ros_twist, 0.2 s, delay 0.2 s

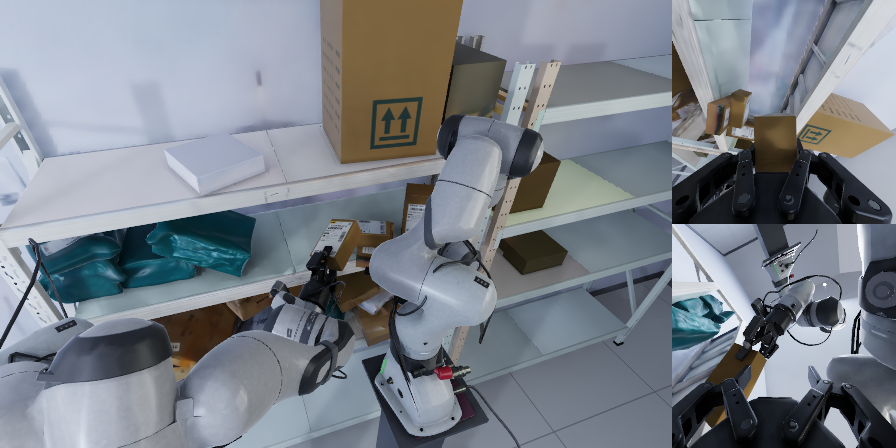R 192 -336 198, -8 90 42, -89 -26 38, 88. L 272 -238 223, 80 -58 14, 6 32 95, 57. Camera -445 -17 907, 76 -25 -61, -31 -95 0

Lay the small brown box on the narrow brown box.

right_twist: {linear: {x: 0.001, y: -0.002, z: 0.000}, angular: {x: -0.01, y: 0.01, z: 0.00}}
right_gripper: {position: 0.088}
left_twist: {linear: {x: 0.104, y: -0.096, z: -0.035}, angular: {x: 0.20, y: -0.07, z: -0.12}}
left_gripper: {position: 0.018}
